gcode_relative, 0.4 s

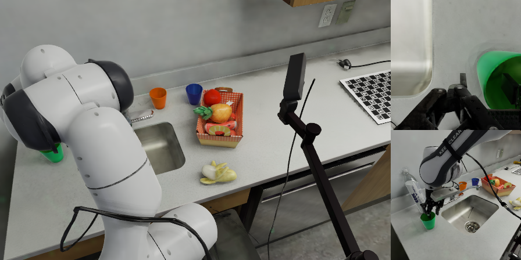R 618 242 65, -1 14 -99, -1 99 14, 48. Camera -202 0 881, 63 -24 -73, -36 -93 0

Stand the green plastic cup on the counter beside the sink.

G91 G1 X1.2 Y0.7 Z0.5 A0.2 B0.0 C0.0 S44.0
